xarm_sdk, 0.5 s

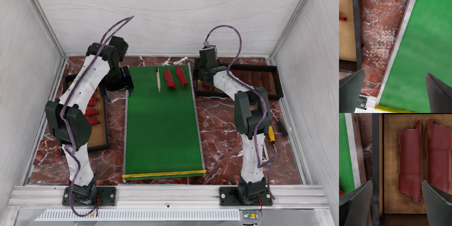R 548 -175 82, 75 -4 -66, -6 -100 0, 62. L 359 200 182, 21 8 -97, 31 -95 -1, 74. Camera -182 6 952, 51 -1 -86, 0 -100 1
right.set_servo_cartesian([547.5, -174.8, 81.6, 179.8, -48.7, -3.1])
right.set_gripper_position(595)
left.set_servo_cartesian([358.6, 200.3, 181.6, -179.5, -13.2, 18.2])
left.set_gripper_position(707)

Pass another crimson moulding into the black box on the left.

right.set_servo_cartesian([512.5, -28.5, 130.3, 180.0, -59.7, 15.2])
right.set_gripper_position(605)
left.set_servo_cartesian([358.7, 200.2, 181.7, -179.6, -13.3, 18.2])
left.set_gripper_position(708)
